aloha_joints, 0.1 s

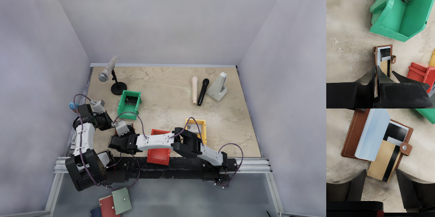R joints 82 134 106 -33 35 43, 139 223 25, 61 32 -72, 49 -87 3, 69. L joints 23 61 33 -38 32 -1, 218 300 77, 53 -35 -77, 12 -87 48, 2. Camera -161 20 962, 48 -1 -87, 0 -100 1
[0.397, 1.061, 0.584, -0.661, 0.553, -0.009, 0.02, 1.426, 2.347, 1.857, -0.569, 0.619, 0.748, 0.80]

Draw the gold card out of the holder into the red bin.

[0.391, 1.063, 0.583, -0.673, 0.548, -0.014, 0.00, 1.427, 2.348, 1.855, -0.563, 0.614, 0.744, 0.81]
